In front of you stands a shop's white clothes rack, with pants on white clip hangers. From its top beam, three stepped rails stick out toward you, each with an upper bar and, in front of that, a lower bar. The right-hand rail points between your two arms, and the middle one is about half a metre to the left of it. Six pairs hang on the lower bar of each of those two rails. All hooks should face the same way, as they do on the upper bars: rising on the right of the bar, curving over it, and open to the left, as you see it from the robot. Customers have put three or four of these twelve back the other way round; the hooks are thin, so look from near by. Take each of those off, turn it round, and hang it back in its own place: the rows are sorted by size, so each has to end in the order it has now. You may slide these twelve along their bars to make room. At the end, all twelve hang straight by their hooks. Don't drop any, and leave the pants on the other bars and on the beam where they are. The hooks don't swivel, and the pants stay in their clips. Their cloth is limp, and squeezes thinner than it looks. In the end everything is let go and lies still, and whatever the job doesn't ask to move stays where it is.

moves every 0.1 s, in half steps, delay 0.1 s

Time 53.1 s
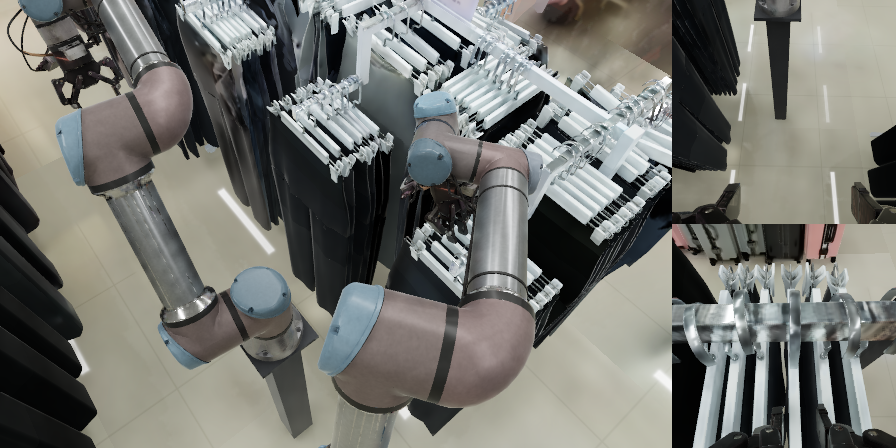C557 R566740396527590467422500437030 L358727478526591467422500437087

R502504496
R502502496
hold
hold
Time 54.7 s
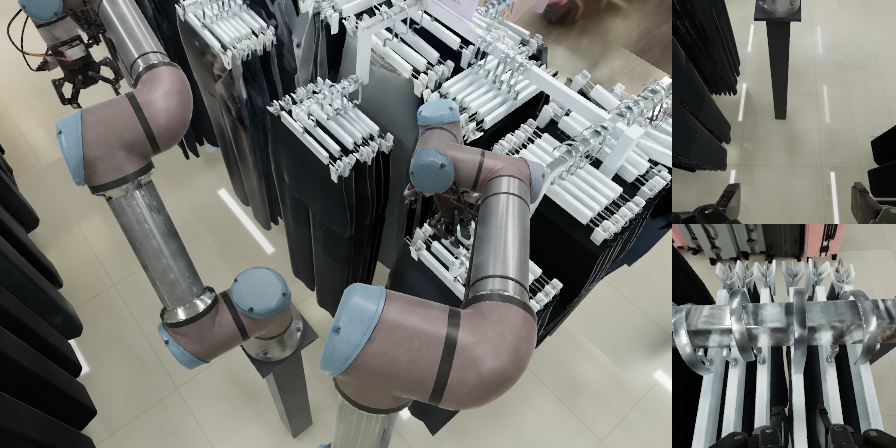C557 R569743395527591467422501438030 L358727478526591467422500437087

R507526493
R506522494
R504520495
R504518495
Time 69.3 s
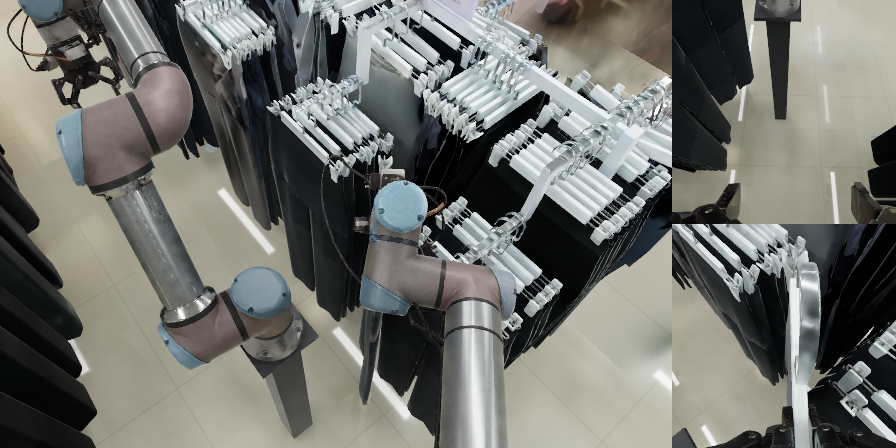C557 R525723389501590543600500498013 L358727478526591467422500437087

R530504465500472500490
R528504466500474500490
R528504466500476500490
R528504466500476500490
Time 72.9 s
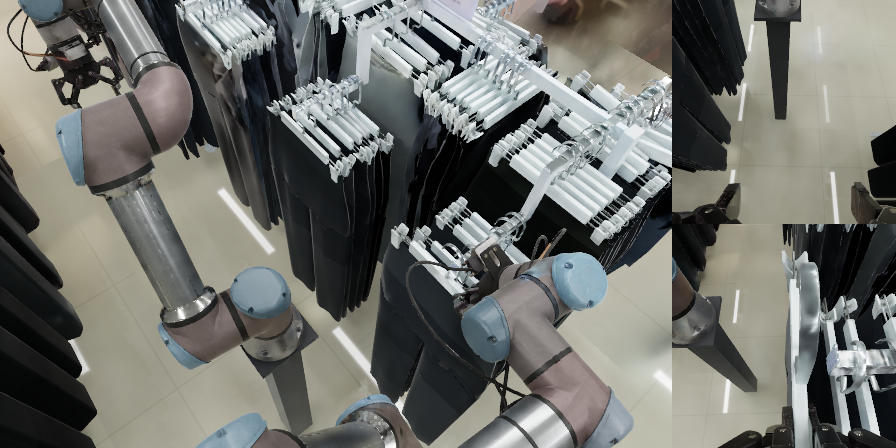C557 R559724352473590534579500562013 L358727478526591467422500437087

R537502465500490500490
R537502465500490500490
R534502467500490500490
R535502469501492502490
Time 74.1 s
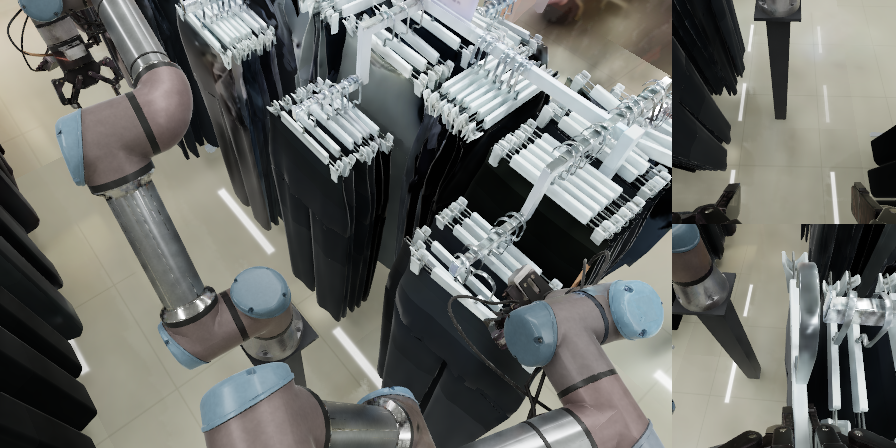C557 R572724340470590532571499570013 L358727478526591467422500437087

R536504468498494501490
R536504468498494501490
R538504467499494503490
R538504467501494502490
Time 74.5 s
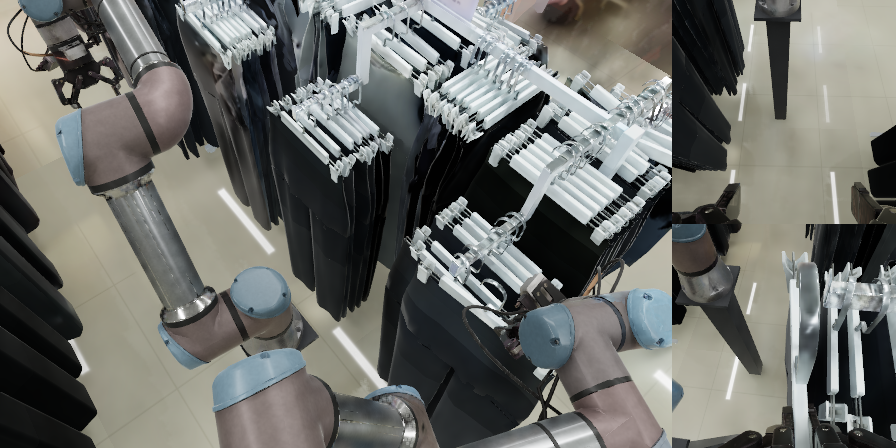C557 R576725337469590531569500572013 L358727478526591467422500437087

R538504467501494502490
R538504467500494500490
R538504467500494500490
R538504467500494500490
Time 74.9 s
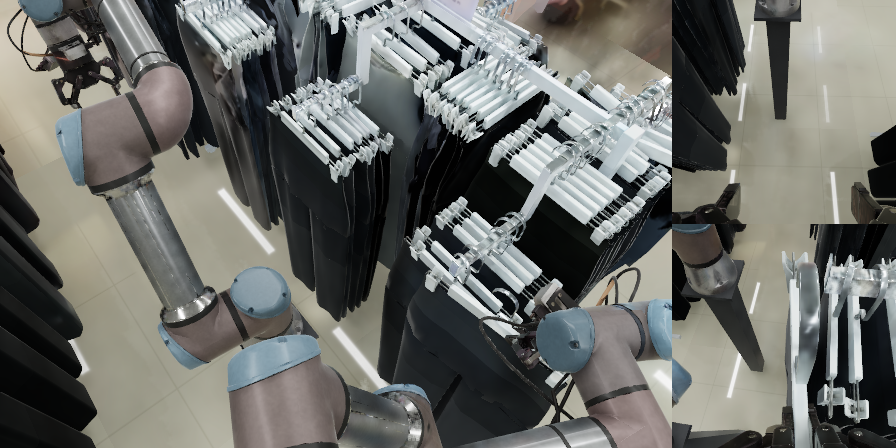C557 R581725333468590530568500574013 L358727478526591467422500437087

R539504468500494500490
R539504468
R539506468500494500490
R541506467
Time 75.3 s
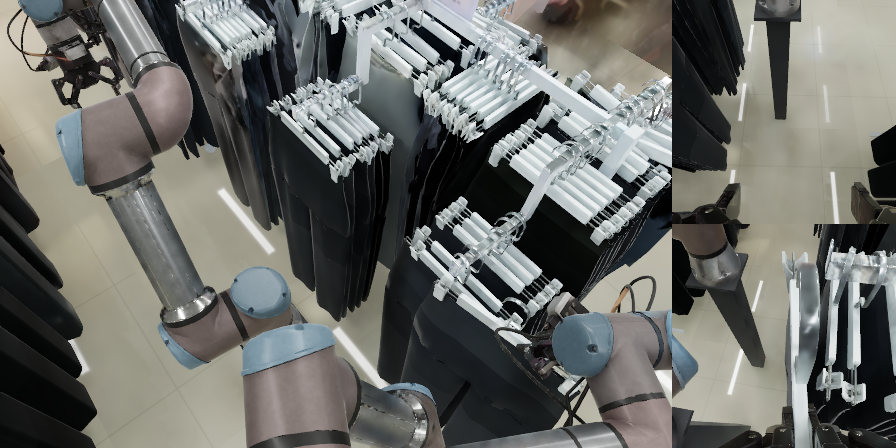C557 R585725329467590529566499575013 L358727478526591467422500437087

R540506465499494503490
R540504465
R536504468499494503490
R537504469
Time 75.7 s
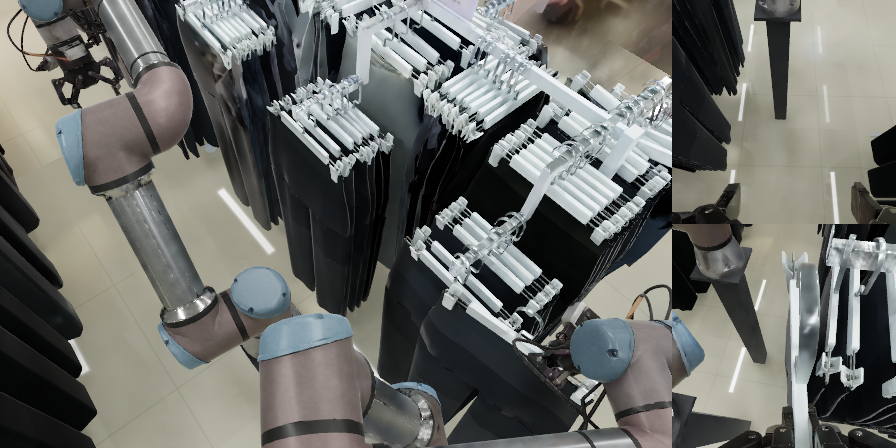C557 R590726325466590528564500577013 L358727478526591467422500437087

R537504469
R539506468500496500490
R539506468
R539506468
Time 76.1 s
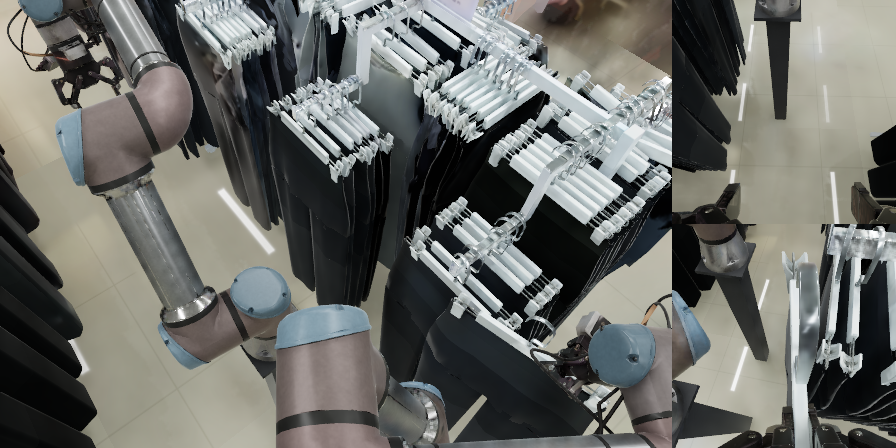C557 R594726321466590528563500578013 L358727478526591467422500437087

R541506467500496500490
R541504467
R539504468
R539504468500496500490
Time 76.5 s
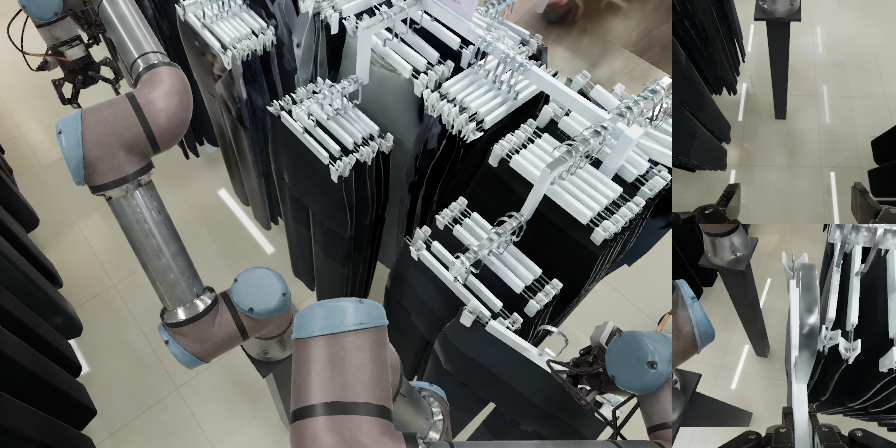C557 R599727318465590527562500579013 L358727478526591467422500437087

R539504468
R541506467
R542506469500496500490
R542506469
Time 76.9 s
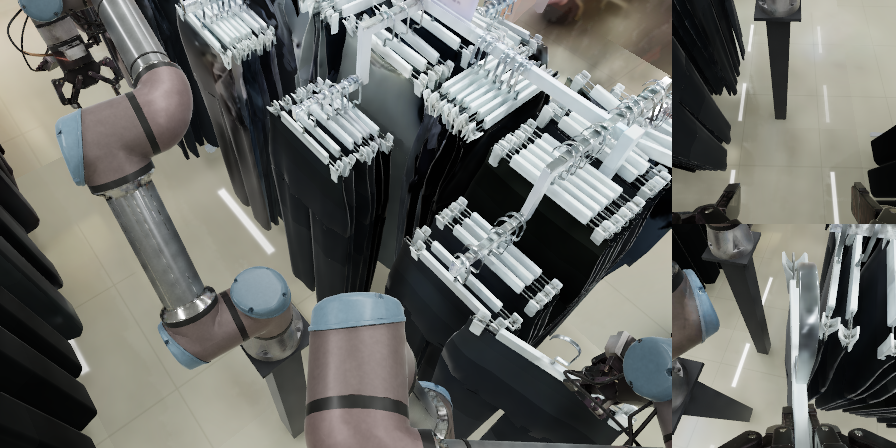C557 R603727314465590527561500579013 L358727478526591467422500437087

R542506469
R542504469501496502490
R540504470
R540504470
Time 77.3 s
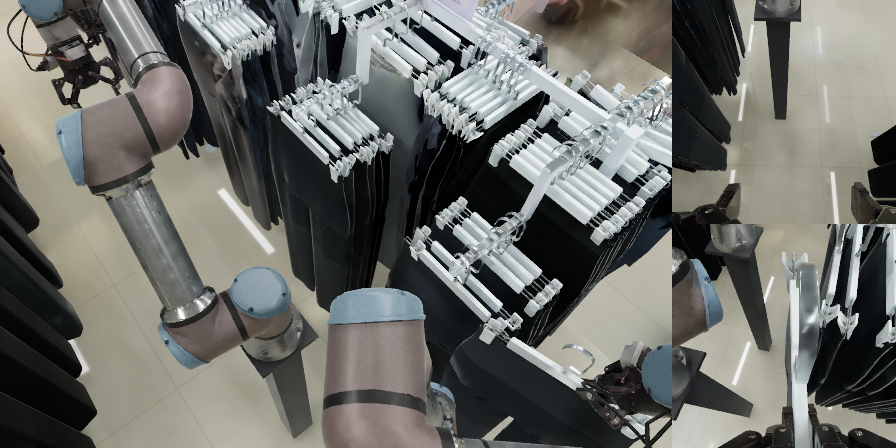C557 R608728310465590526560500580013 L358727478526591467422500437087

R538504471
R540506470
R540506470
R542506469
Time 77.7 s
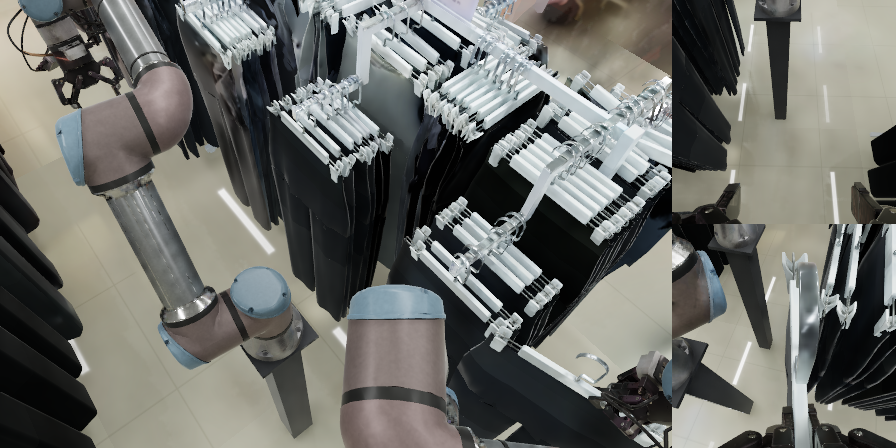C557 R613728307464590526559500581013 L358727478526591467422500437087

R542504469
R543504471
R543504471500498500490
R543504471
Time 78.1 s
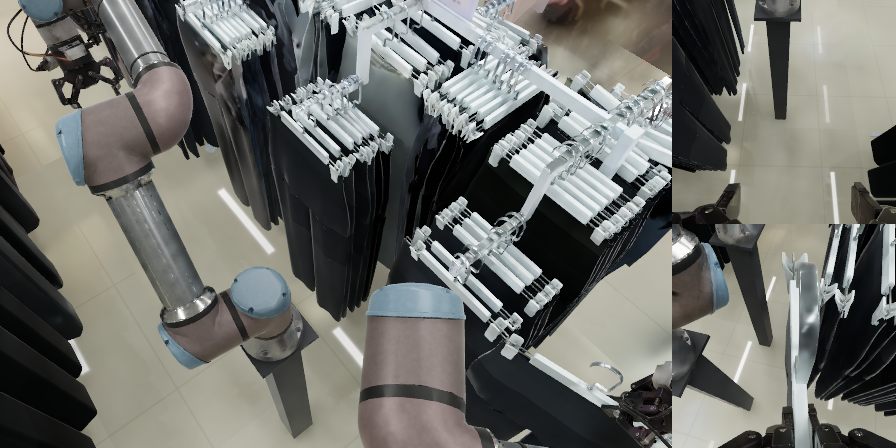C557 R617728303464589526559500581013 L358727478526591467422500437087

R544504472
R544504472
R544506472500502500490
R544506472
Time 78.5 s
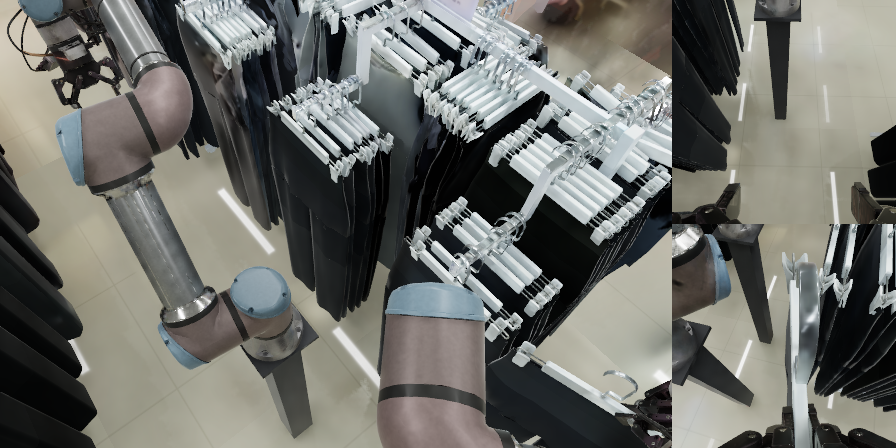C557 R622729300464590526558500581013 L358727478526591467422500437087

R544506472
R545504474
R543504475
R544504477500504500490
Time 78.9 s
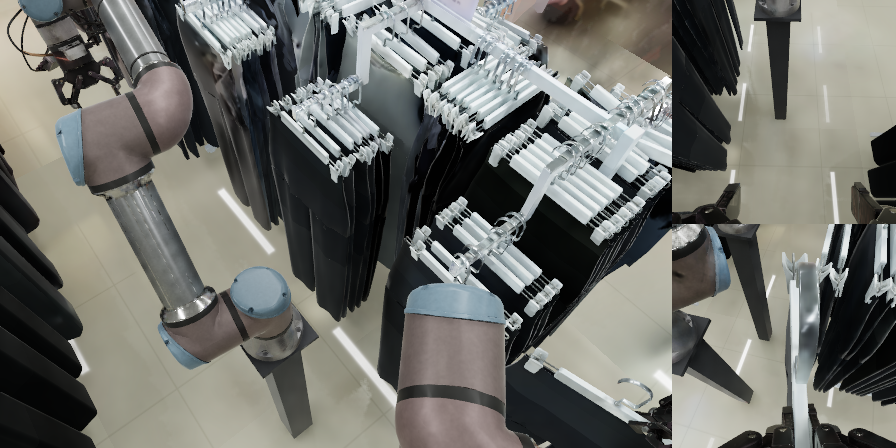C557 R628729297464590526559500581013 L358727478526591467422500437087

R545504478500508500490
R548504482500510500490
R547504484500510500490
R545504486500510500490
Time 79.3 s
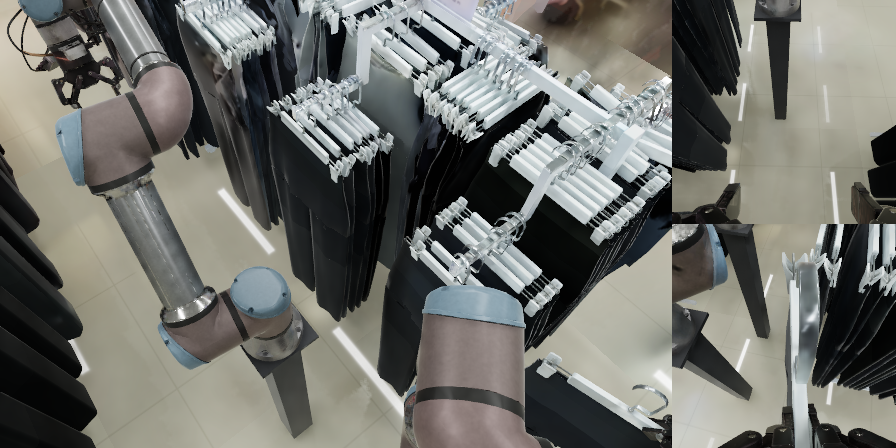C557 R633729295465590527561500579013 L358727478526591467422500437087

R542504488500510500490
R536504489501508502490
R533504496501512502490
R531502500501512502490
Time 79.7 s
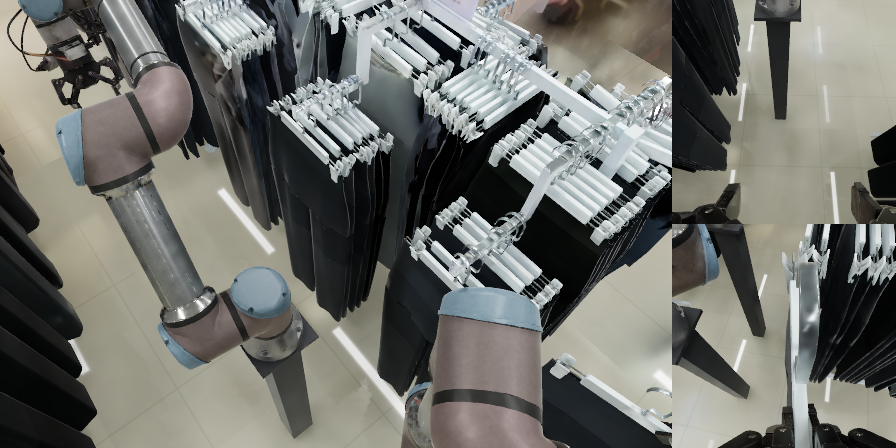C557 R638729293466590528564500577013 L358727478526591467422500437087

R529502505500514500490
R526502507500516500490
R524502508500514500490
R519504507500512500490
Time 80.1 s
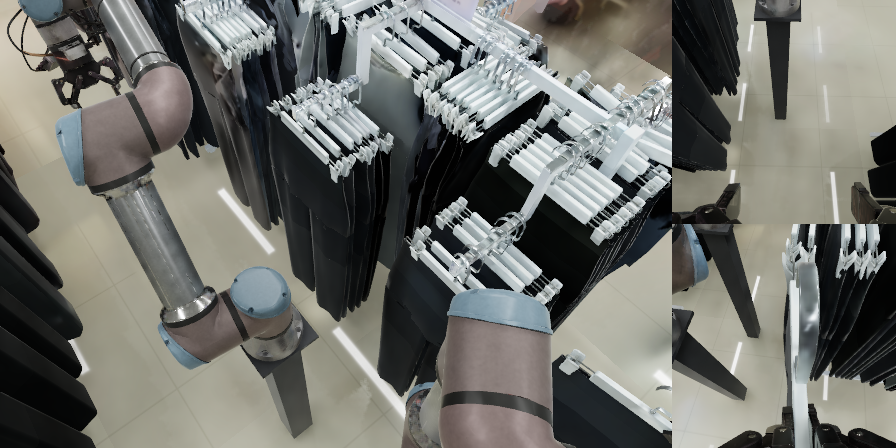C557 R641729294468590530568500573013 L358727478526591467422500437087

R515504509500512500490
R511504510500510500490
R507502512500510500490
R504502514501508502490
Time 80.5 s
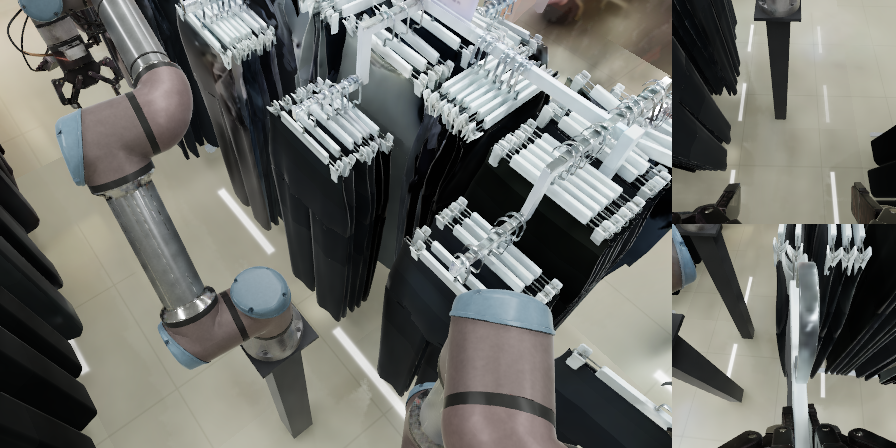C557 R643730294469590532571500570013 L358727478526591467422500437087

R502504515501508502490
R501502513501508502490
R503504512500506500490
R502502511500506500490
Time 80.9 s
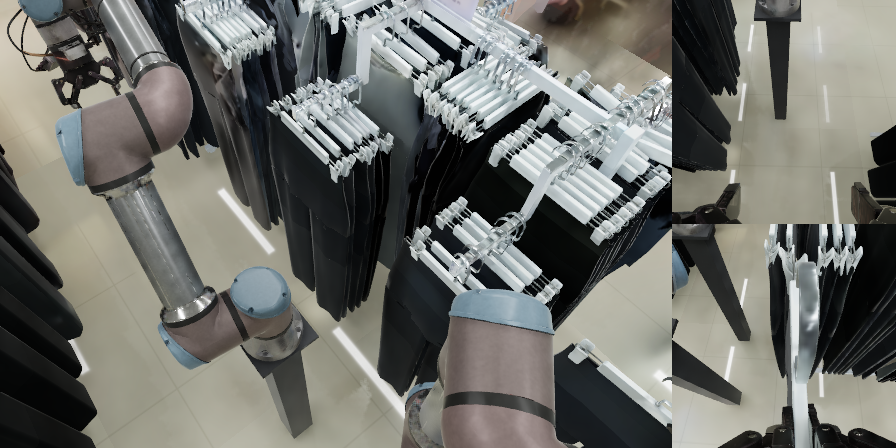C557 R643730296470590533574500567013 L358727478526591467422500437087

R502502511
R501502509500506500490
R501502509
R501502509500506500490
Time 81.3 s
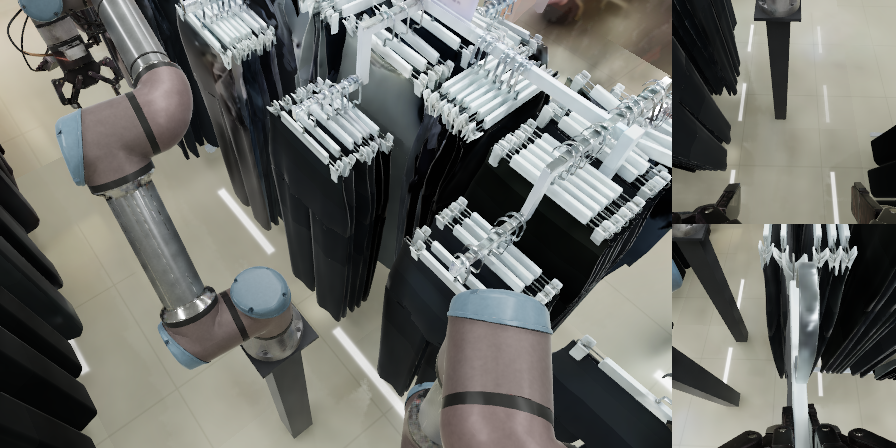C557 R644730297471590534575500566013 L358727478526591467422500437087

R501502509
R501502509500506500490
R499502510
R499502510501506502490
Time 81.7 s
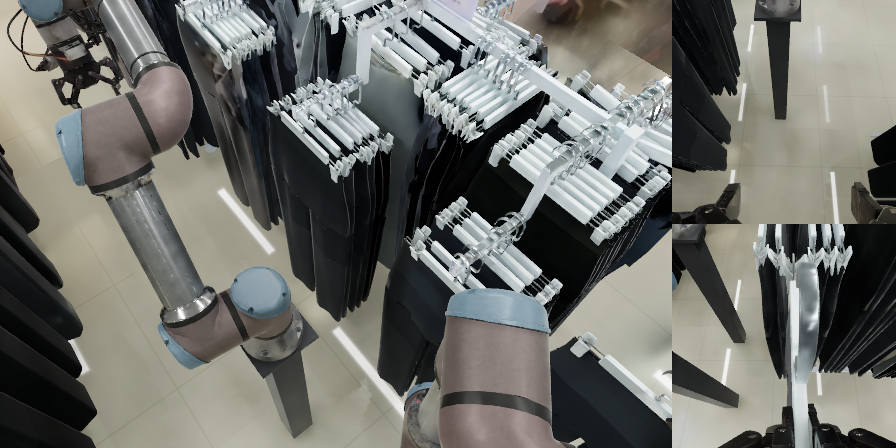C557 R644730298472590534577500564013 L358727478526591467422500437087

R501502509
R500502507
R502502506
R500502504
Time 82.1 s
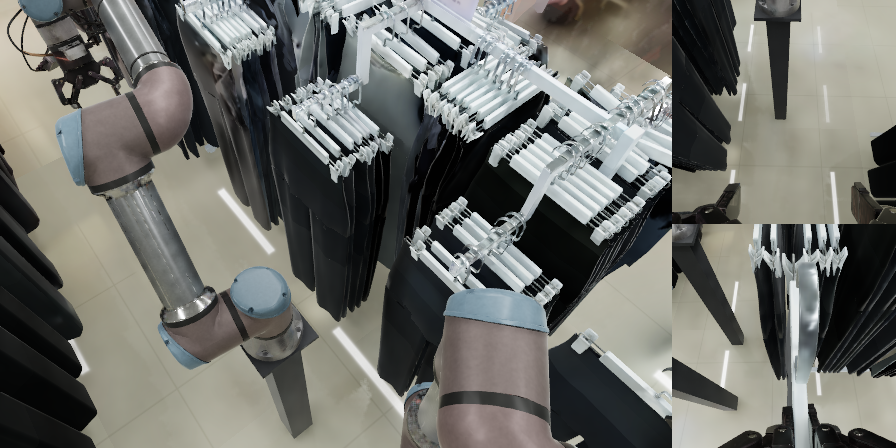C557 R644730299472590535578500563013 L358727478526591467422500437087

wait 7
R492500510
R485500517
R477500527
R473498532
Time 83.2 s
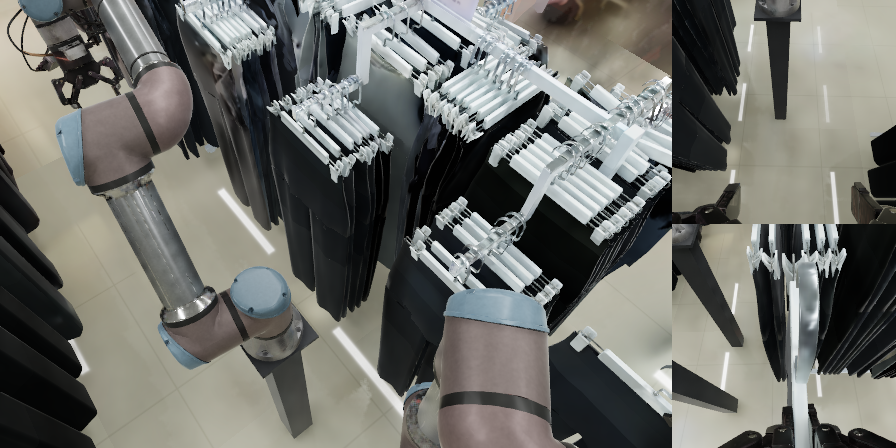C557 R643730300472589535578500562013 L358727478526591467422500437087

R470498535
R470498538
R468498539
R468498539
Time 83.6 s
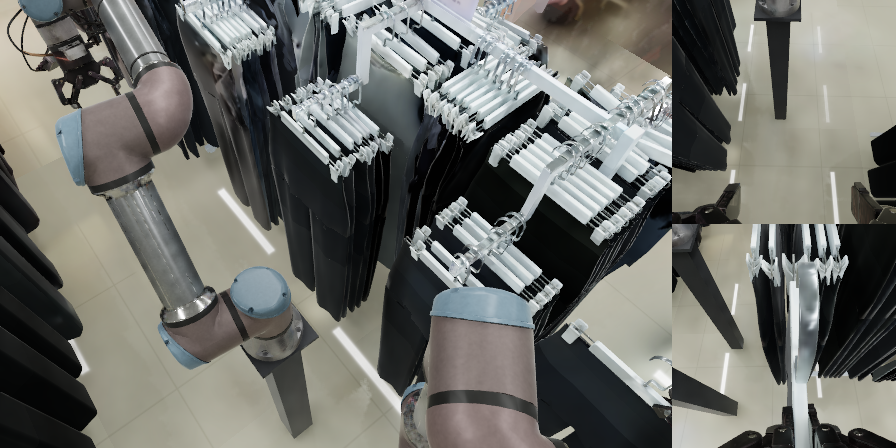C557 R640730304472589535578500562013 L358727478526591467422500437087

R468498539
R468500539
R468500539
R468502539
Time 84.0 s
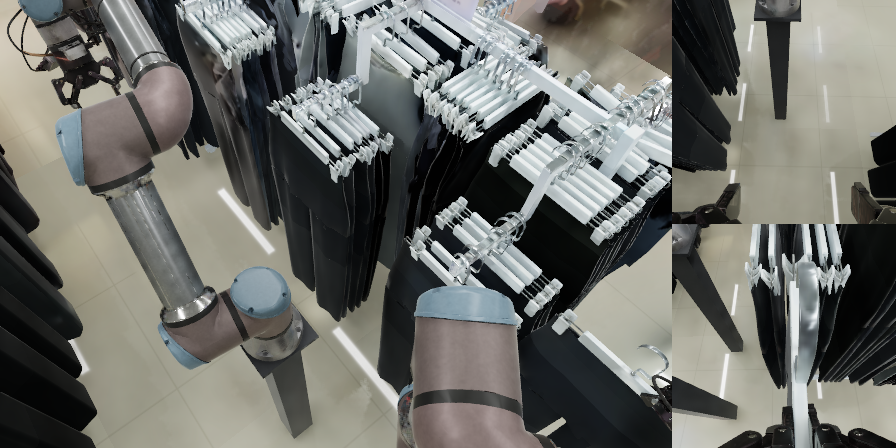C557 R636730309472589535578500562013 L358727478526591467422500437087

R468502539503500501490
R468502539
R468502539
R473502532
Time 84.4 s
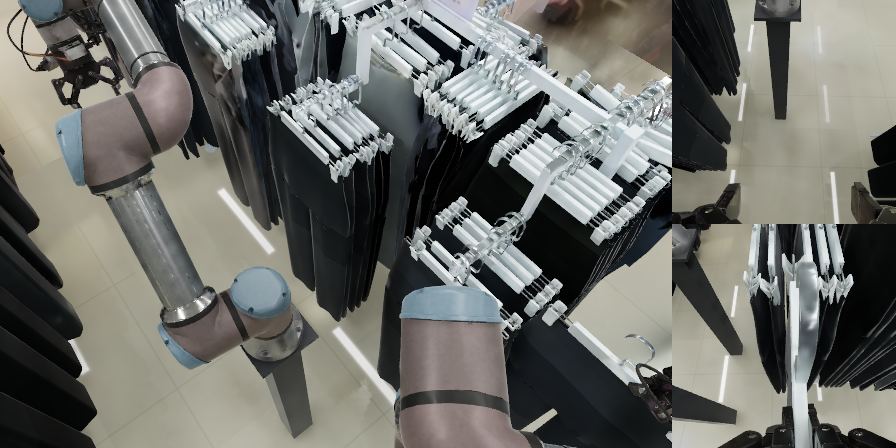C557 R632731314471589536578500562013 L358727478526591467422500437087

R474506530
R474508530
R473512532
R472514534
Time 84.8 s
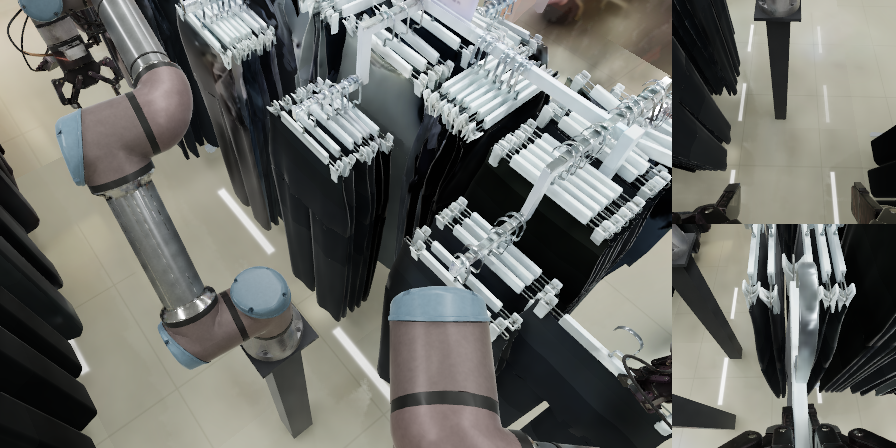C557 R629732318471589536578500562013 L358727478526591467422500437087

R470514535
R470516535
R470516535
R472514534501500502490
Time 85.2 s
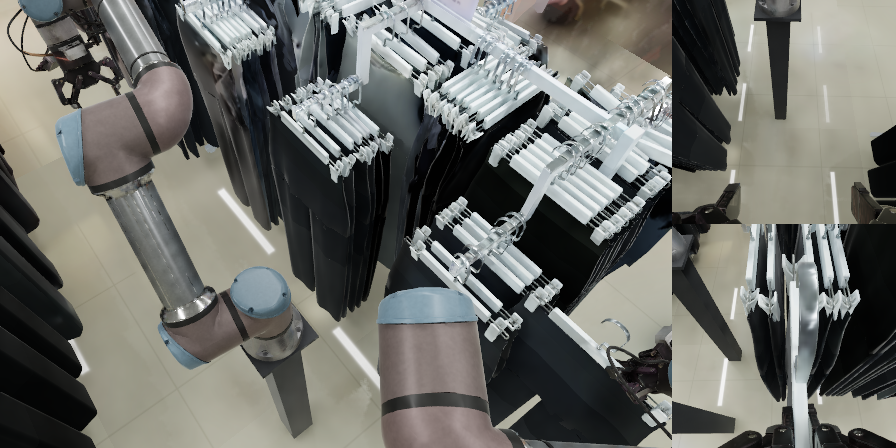C557 R626734322471589536578500562013 L358727478526591467422500437087

R470514535
R470514535
R470514535
R470514535
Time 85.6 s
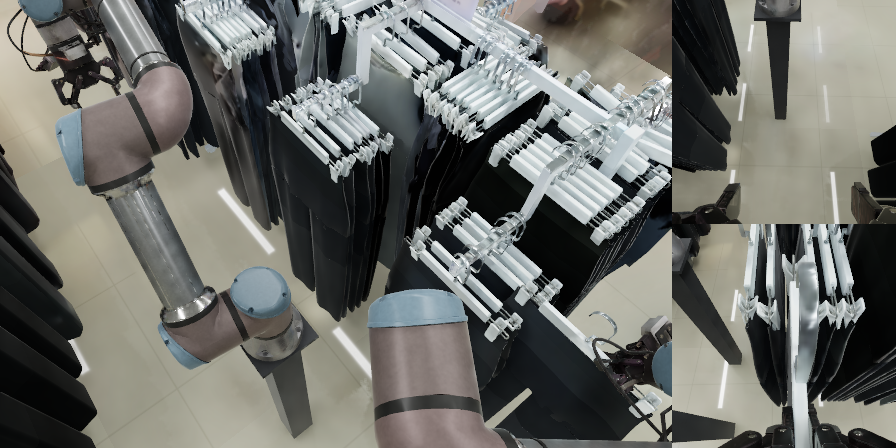C557 R623736326471588537578500562013 L358727478526591467422500437087

R470514535
R470514538
R470514538
R470512538
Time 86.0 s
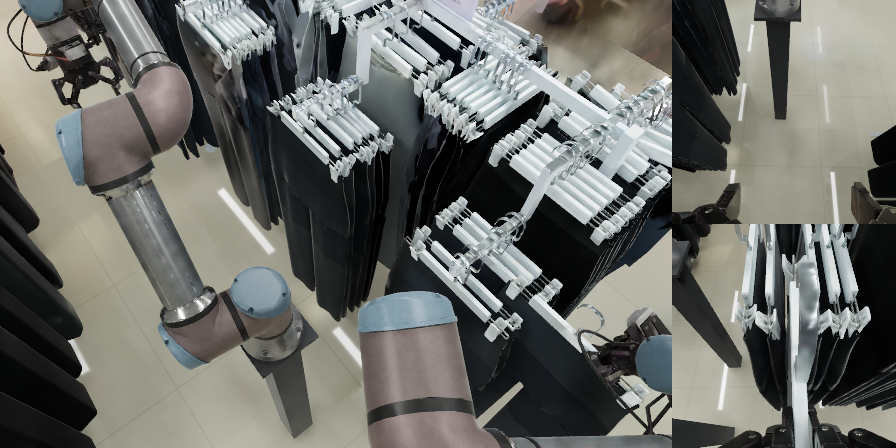C557 R619737331470588537578500562013 L358727478526591467422500437087

R470510538
R469506536
R469504536
R470500538
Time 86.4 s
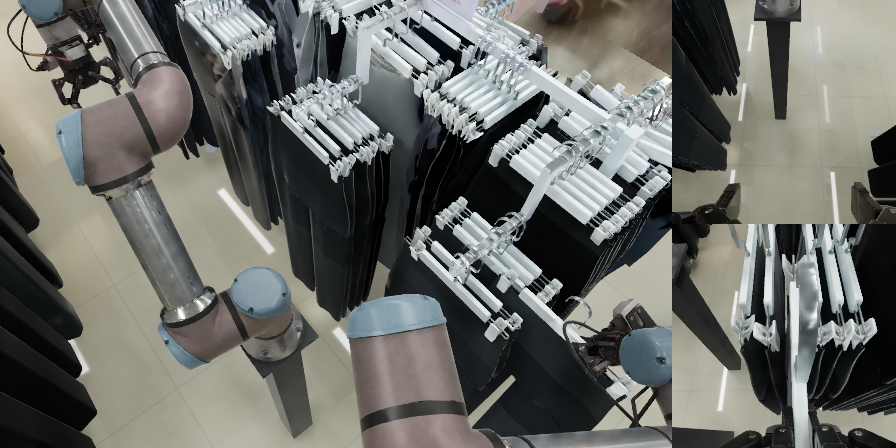C557 R616739335470588537578500562013 L358727478526591467422500437087

R468500539
R468500539
R468500539
R469500536
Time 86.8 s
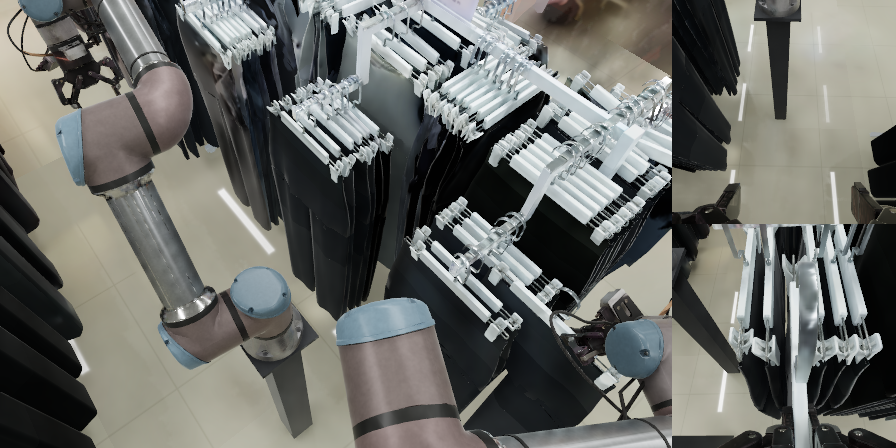C557 R612739340470588537578500562013 L358727478526591467422500437087

R469498536
R470498538
R470498538
R470498538
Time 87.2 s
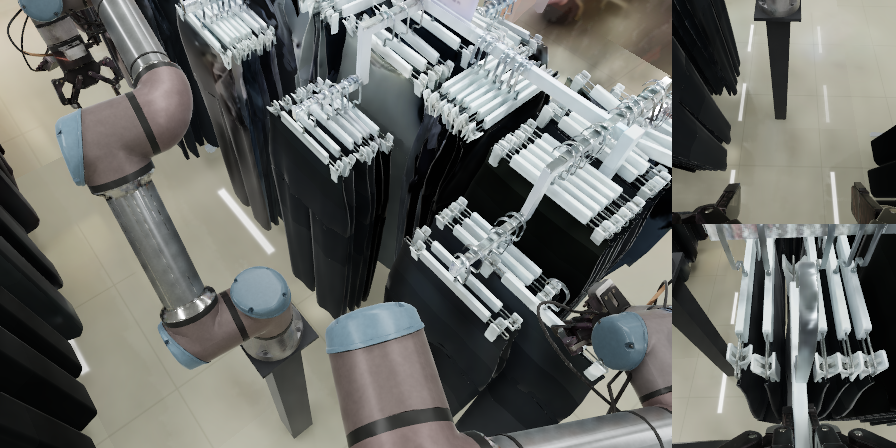C557 R608739344470588537578500562013 L358727478526591467422500437087

R468498539
R468498539
R468498539
R470498538
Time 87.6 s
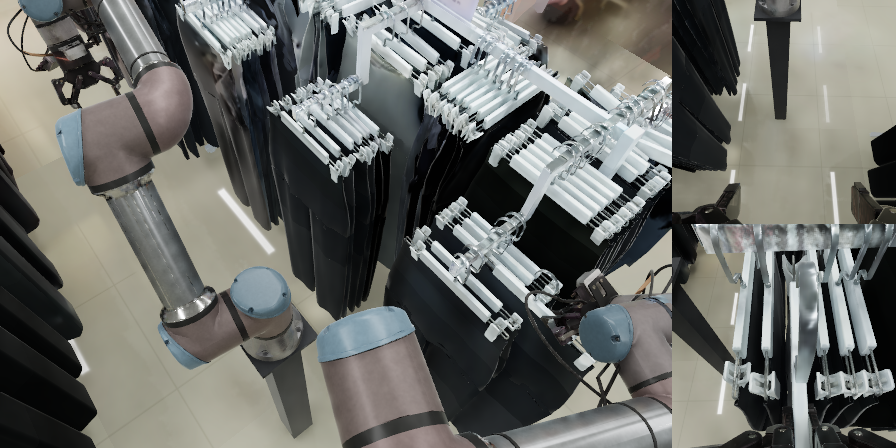C557 R605739349470588537578500562013 L358727478526591467422500437087

R469498536
R469498536
R469498536
R470498538
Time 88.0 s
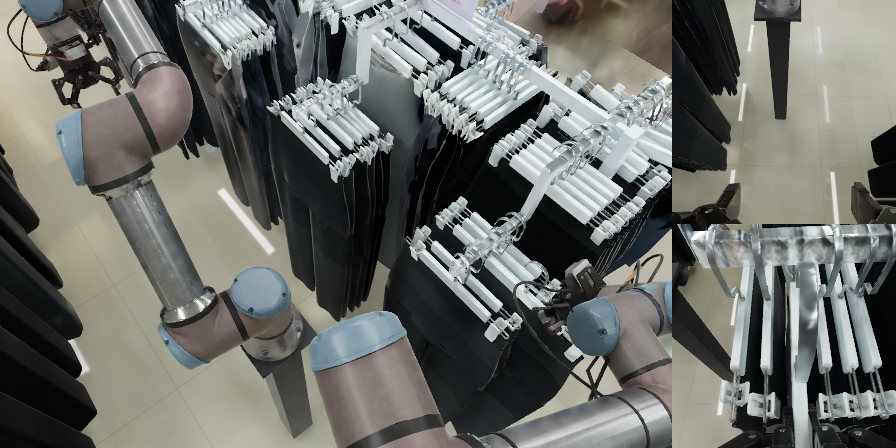C557 R601739354470588537578500562013 L358727478526591467422500437087

R468498539
R470498538
R470498538
R472498534
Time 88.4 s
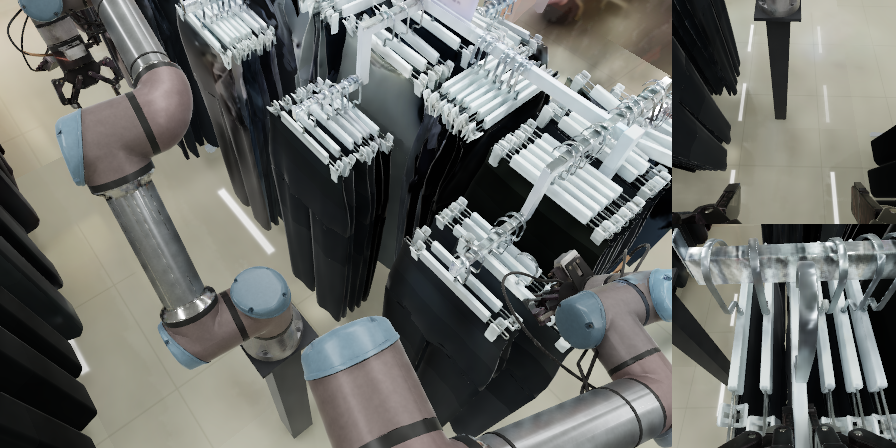C557 R597739358471588537578500562013 L358727478526591467422500437087

R478500528
R480500524
R482502523
R481502522
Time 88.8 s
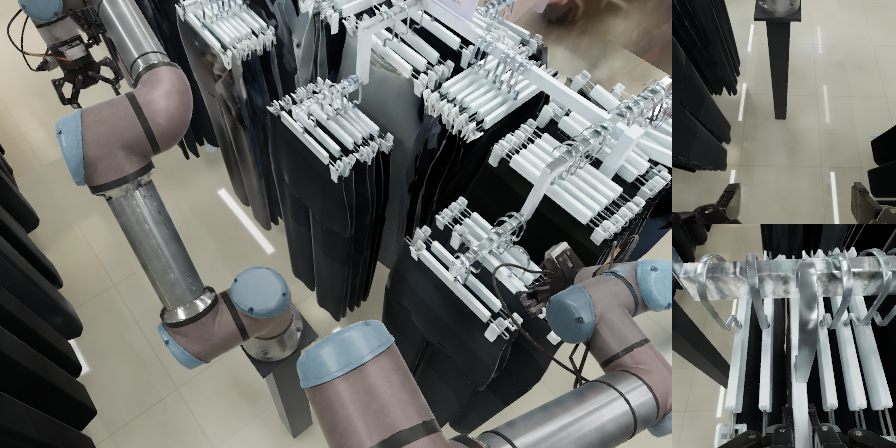C557 R594739362471588537578500562013 L358727478526591467422500437087

R482502521
R484502520
R486502519
R487502517
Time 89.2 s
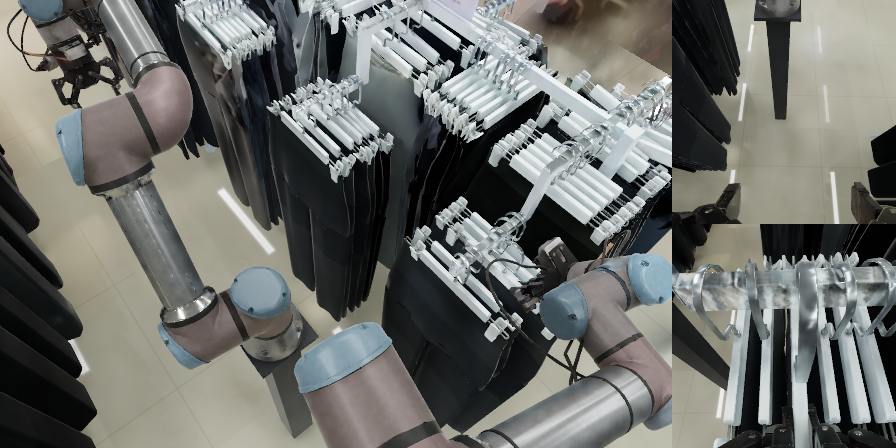C557 R592739364471588537578500562013 L358727478526591467422500437087

R486502516
R488502515
R489502512
R490502511
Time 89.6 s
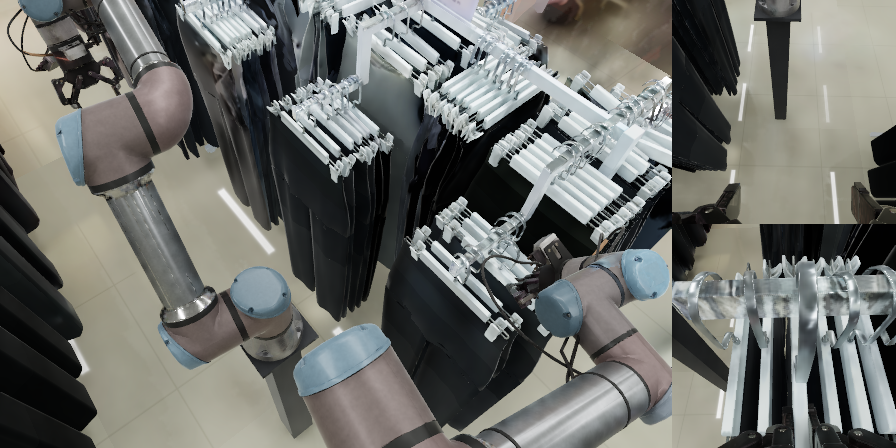C557 R591740366471588537578500562013 L358727478526591467422500437087

R492502510
R494502509
R494502509
R494500509
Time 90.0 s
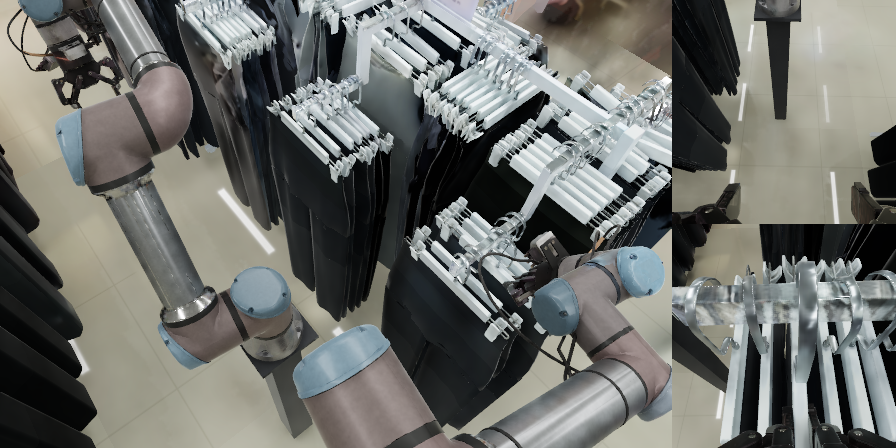C557 R590740368471588537578500562013 L358727478526591467422500437087

R494500506
R494500506
R494500506
R494500506
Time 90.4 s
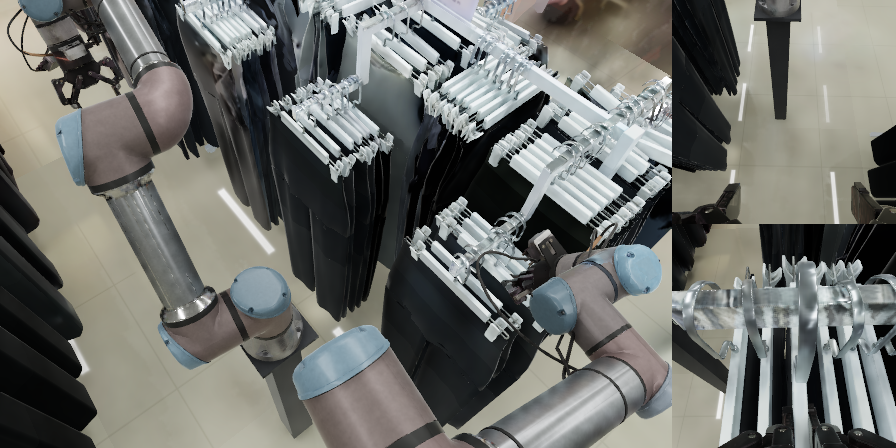C557 R589740369471588537578500562013 L358727478526591467422500437087

R494500506
R494500506
R494502506
R495502508
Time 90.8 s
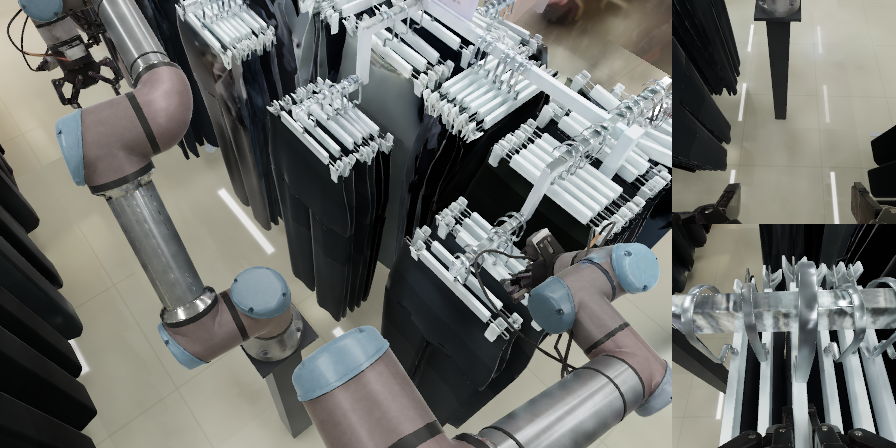C557 R588740369471588537578500562013 L358727478526591467422500437087

R496502505
R498500504
hold
hold
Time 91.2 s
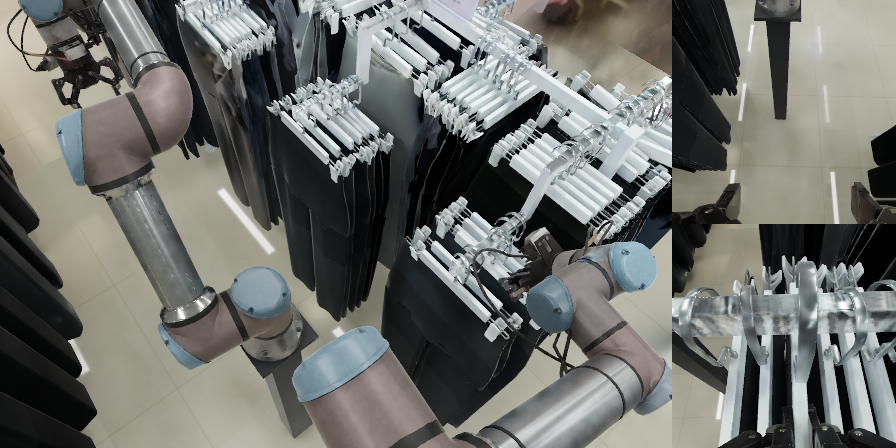C557 R588740370471588537578500562013 L358727478526591467422500437087

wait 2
R494502509
R489506516
R487506517
R487512517
R490516514
R492518510
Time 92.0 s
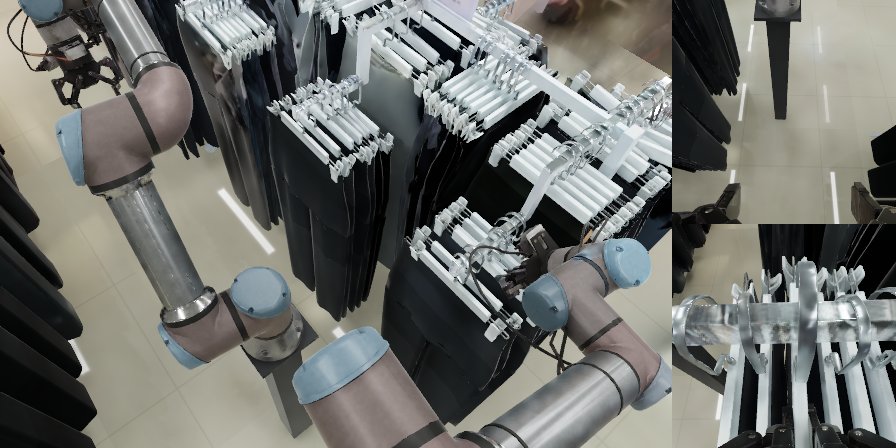C557 R586741372471588537578500562013 L358727478526591467422500437087

R494520506
R494522506
R494522506
R494522506
